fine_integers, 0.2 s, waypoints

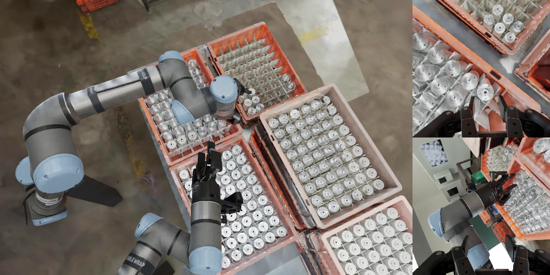R 509 -103 461, 61 74 -28, -50 8 -86, 62. L 671 -2 239, 9 4 -99, 43 -90 0, 41. Camera 370 -273 1265, 19 24 -95, 78 -63 0
50883,-10269,46056,-15652,10037,-1576,6213,67094,-162,23923,-30371,-6880,-1529,4141

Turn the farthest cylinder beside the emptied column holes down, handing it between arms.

50884,-10264,46056,-15652,10037,-1575,6155,67031,-240,22664,-30362,-6867,-1535,4092
